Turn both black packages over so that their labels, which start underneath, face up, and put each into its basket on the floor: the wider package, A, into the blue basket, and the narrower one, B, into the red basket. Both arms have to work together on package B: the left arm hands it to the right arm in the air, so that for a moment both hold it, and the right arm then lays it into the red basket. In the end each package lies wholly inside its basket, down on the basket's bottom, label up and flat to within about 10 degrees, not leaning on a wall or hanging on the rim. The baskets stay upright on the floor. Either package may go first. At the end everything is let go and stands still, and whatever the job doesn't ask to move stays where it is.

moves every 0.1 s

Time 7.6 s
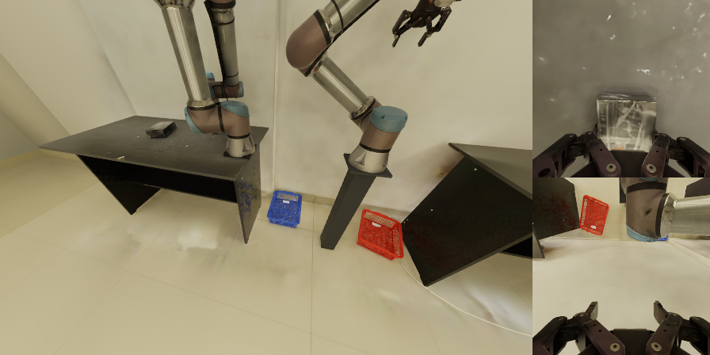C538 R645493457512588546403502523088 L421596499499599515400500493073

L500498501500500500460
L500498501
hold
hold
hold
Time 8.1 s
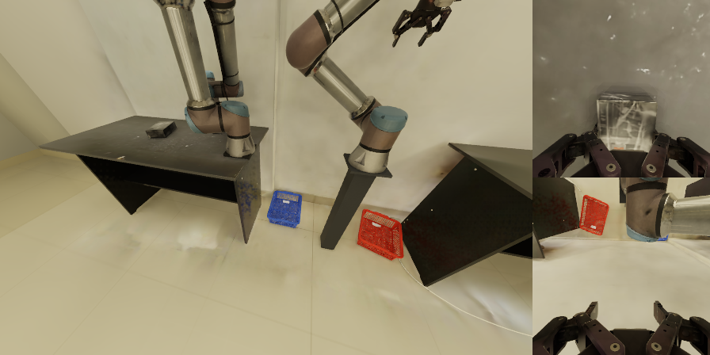C538 R645493457512588546403502523088 L421596500499599515400500493073

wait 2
L499493499
L499486498
L499465493
L499446489500501500490
L510439476502512499490
L521437465505522498490
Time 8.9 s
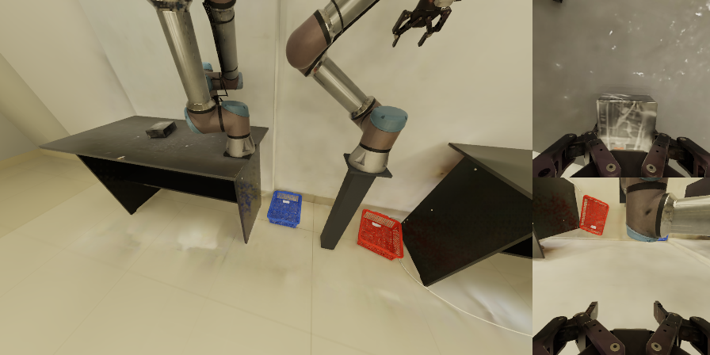C538 R645493457512588546403502523088 L421585497500599516400501496073

L535448461507533497490
L544460460509540496490
L551471467511544496490
L556479474512546496490
L559482484513547496490
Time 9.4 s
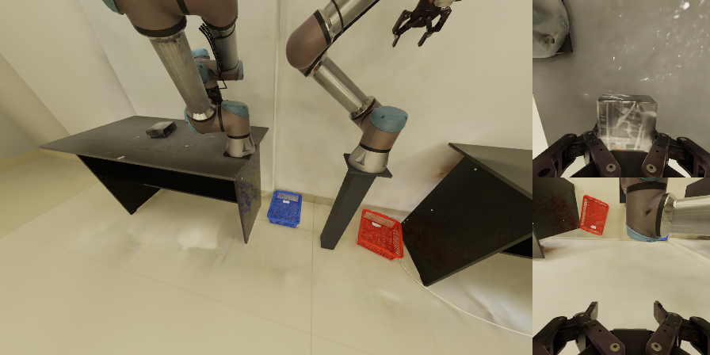C538 R645493457512588546403502523088 L434572487511597523406503535073

L561483491514548496490
L563482498515548496490
L564481502515548496490
L566478506516547496490
L568477508516547496490
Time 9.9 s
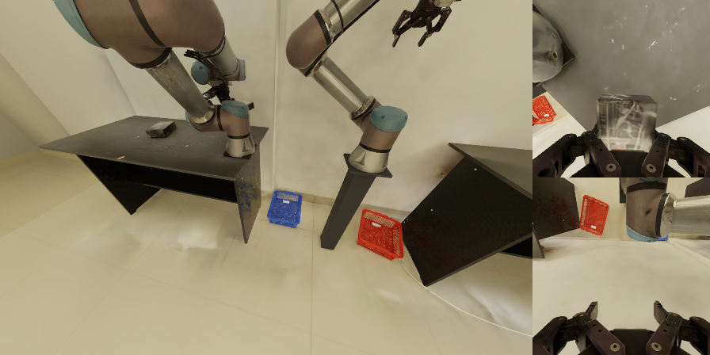C538 R645493457512588546403502523088 L453566487528592528434497575073

L570474510517547496490
L571473511518547496490
L573471510519546496490
L574468510520546496490
L574467508522545496490
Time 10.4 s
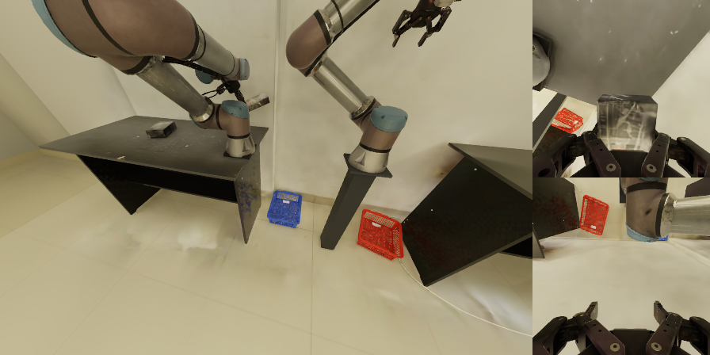C538 R645493457512588546403502523088 L474558491545585527476483596073

L575466506523545496490
L574465504524544495490
L574465501525543495490
L574464499527542495490
L573464497528541494490
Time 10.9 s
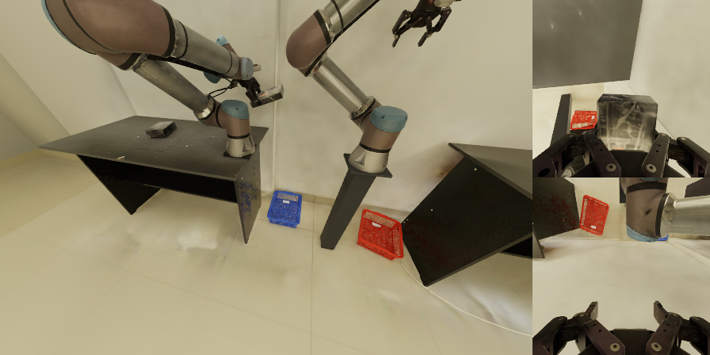C538 R645493457512588546403502523088 L496548492560576523518459589073

R501500502501497501500 L572463495529540494490
R502500504502494502500 L572462493530539493490
R503499509504486505500 L570461491532538493490
R503498514507479507500 L569460489533537492490
R497497519509470510500 L567459488535535491490
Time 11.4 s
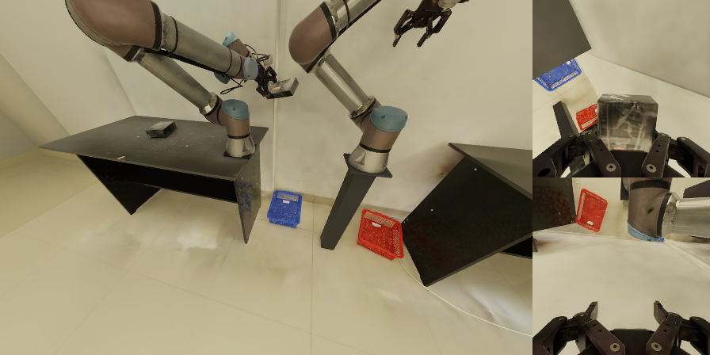C538 R645493459505587549401498514088 L517537490574565518545432558073

R491497523512464511500 L565459487536534491490
R479496524513460511500 L563458486538532490490
R469496523515458511500 L561457485539530489490
R458495520516457511500 L558456485540528488490
R450494517517456510500 L555456486541526487490
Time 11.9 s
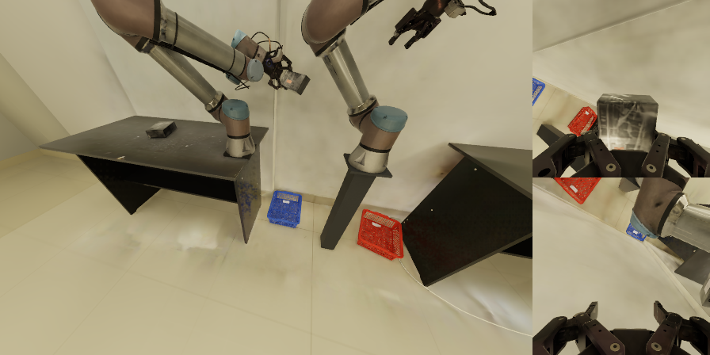C538 R639492466473579556405487472088 L536524487585550515549414511073

R443493513518456510500 L552455486542523486490
R438492509518456509500 L549455487543521486490
R435491503519456509500 L546455487543519485490
R434490498519456509500 L543454487544517484490
R434489493520456509500 L540454487544515483490
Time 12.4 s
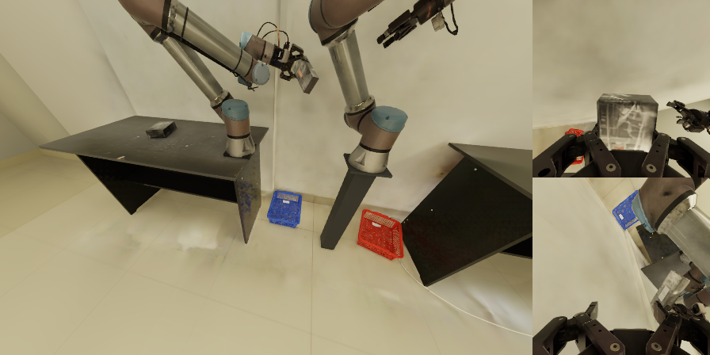C538 R620490468441564549429489431088 L551511483594531513533414462073

R434489488520456509500 L537454487545514483490
R436488483520457510500 L534454485545512482490
R438488480520458510500 L531454484545511482490
R445488479519462509500 L528455482545509481490
R452489479517466508500 L526455480545508480490
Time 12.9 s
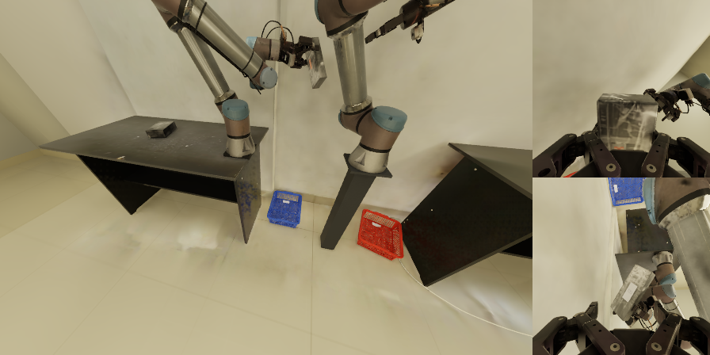C538 R602486463418549530466501406088 L561497478599508509512437423073

R463491482514474507500 L523457477545508479490
R472493486510480505500 L521459474545508479490
R482496491507488504500 L519463470545508479490
R489498494504493502500 L517466467544509479490
R494499497502496501500 L514472467540508481490
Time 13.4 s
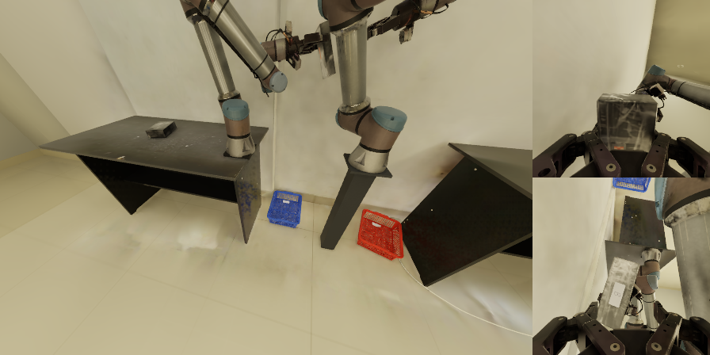C538 R594484460411543518485509402088 L568485470599484498494478403073

R497500498 L511477468536508482490
L508484474528506486490
L505489480521505489490
L503494487514503493490
L502497492508502496490
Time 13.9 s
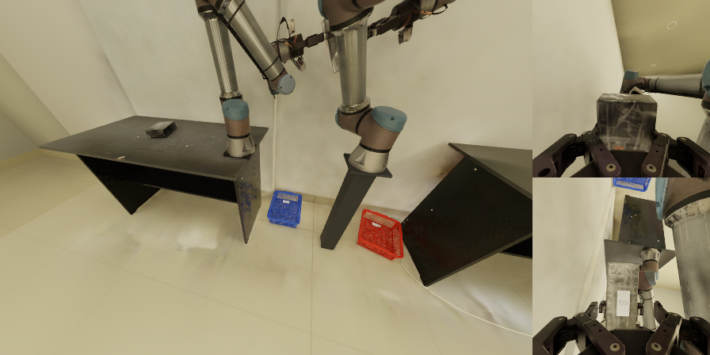C538 R593484459411542517486510401088 L570480463595473486487507401073

L501498496504501498490
hold
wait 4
R495503502
R489506503
R475515506
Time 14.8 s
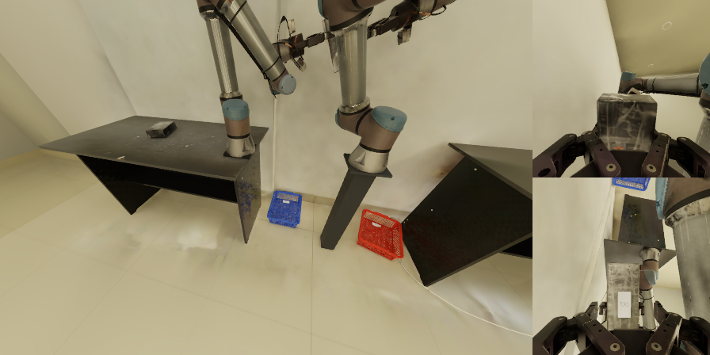C538 R592485459411542517486510401088 L570479462595472484486509401073

R463524509
R457527510501500500500
R455527510
R457525509
R459522508
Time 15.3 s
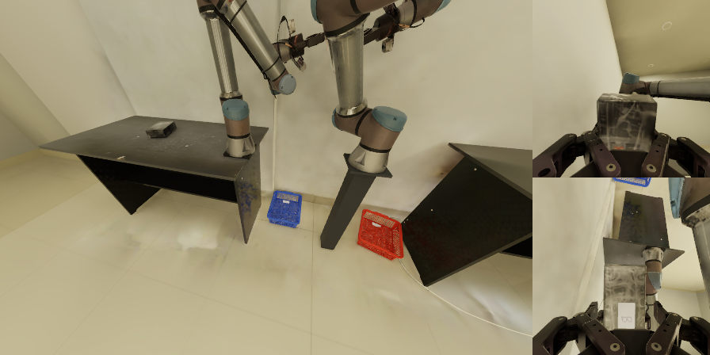C538 R580492462411542517486510401088 L570479462595472484486509401073

R463519507
R466517506
R474512505
R481509503
R488505502
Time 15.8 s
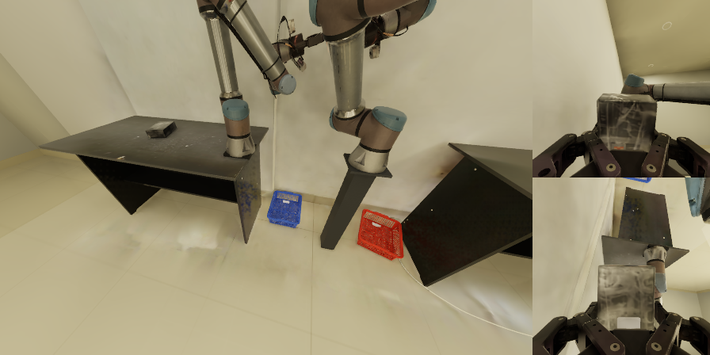C538 R571497464411542517486510401088 L570479462595472484486509401073

R493503501
R497501501500500500460
R500500500500500500460
R501499500501500500460
R502499500
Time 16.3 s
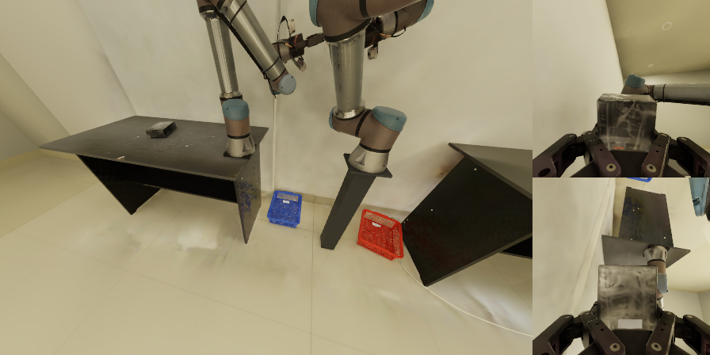C538 R570497464411542517486510402079 L570479462595472484486509401073

R501499499500500500460
R501499499500500500460
R501500499500500500460
hold
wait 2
L499500501500500500516
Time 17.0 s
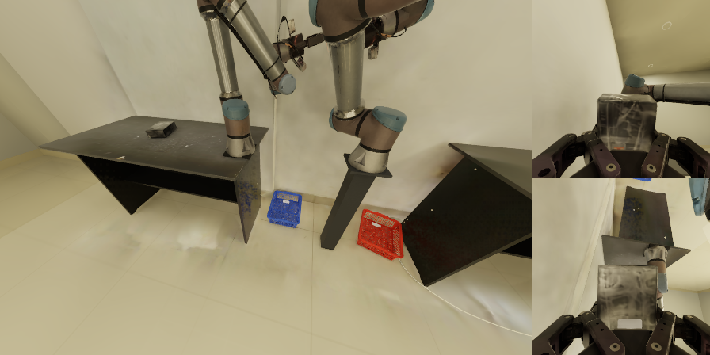C538 R570497464411541517486510402078 L570479462595472484486509401073

L498501501500500500515
L498501501500500500515
L499500501500500500516
R507497498 L492503503499500500516
R514493498 L485505504498500501500
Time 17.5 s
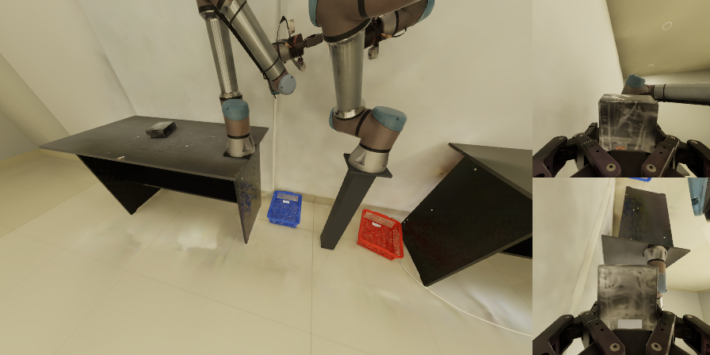C538 R571497464411541517486510402078 L569479463595472484486509401088

R535487494 L475512513490498506500
R554482491500499499490 L467517522483496511500
R573498488500498495490 L467524531474493517500
R585515487500497493490 L470529538467491521500
R589537487500496490490 L471535542463488524500
